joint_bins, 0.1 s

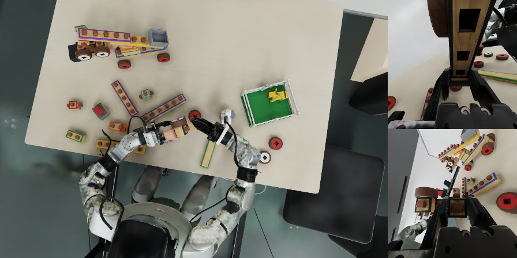R joints -55 -39 20 36 87 63 41, 349 -38 148, 27 96 -7, 37 -17 -91, 31. L joints -25 43 -33 2 -31 -20 -24, 314 23 121, 52 -85 8, -81 -53 -26, 31. Camera 268 -50 935, 7 1 -100, 25 -97 0

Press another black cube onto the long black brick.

128 128 128 128 128 128 128 0 128 128 128 128 128 128 128 0
